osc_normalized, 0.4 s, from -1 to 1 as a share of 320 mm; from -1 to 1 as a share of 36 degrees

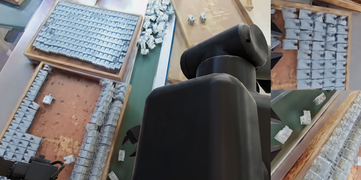R 170 -68 50, 50 50 -71, 70 -71 0, 40. L 435 79 156, 40 1 -92, 2 -100 -1, 31. Camera 124 32 830, 9 -41 -91, -98 -22 0

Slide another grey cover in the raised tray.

[0.001, 0.008, 0.007, 0.000, 0.000, 0.000, 0.24, 0.000, 0.000, 0.000, 0.000, 0.000, 0.000, 0.43]
